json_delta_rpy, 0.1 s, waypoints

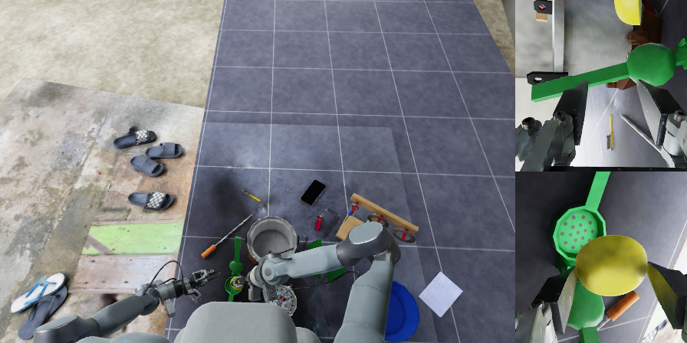R 262 79 136, -2 52 -86, -28 82 50, 57. L 301 164 156, 45 -85 -28, -25 18 -95, 41. Camera 73 -28 1434, 49 3 -87, 4 -100 -1

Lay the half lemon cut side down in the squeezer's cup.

{"right": {"position": {"x": -3.2, "y": 8.3, "z": -25.7}, "rotation": {"roll": -7.3, "pitch": -10.9, "yaw": 11.3}, "grip": 0.17}, "left": {"position": {"x": 14.2, "y": -7.2, "z": 7.6}, "rotation": {"roll": -2.0, "pitch": 19.7, "yaw": 6.4}}}
